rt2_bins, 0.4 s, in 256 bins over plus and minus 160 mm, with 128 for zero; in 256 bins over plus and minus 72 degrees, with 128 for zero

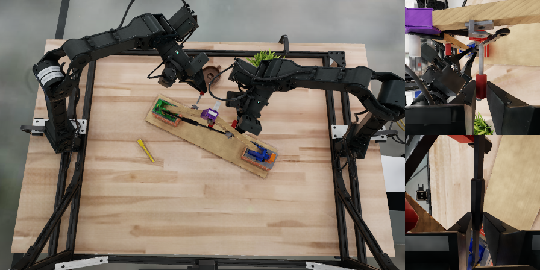R 27 -91 115, -63 40 -66, 71 -6 -71, 13. L 138 18 186, -59 -64 -48, 22 45 -87, 11. Camera -170 12 913, 23 1 -97, 2 -100 0

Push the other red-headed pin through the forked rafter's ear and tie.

0 127 126 133 135 124 128 255 128 128 128 128 128 128 255
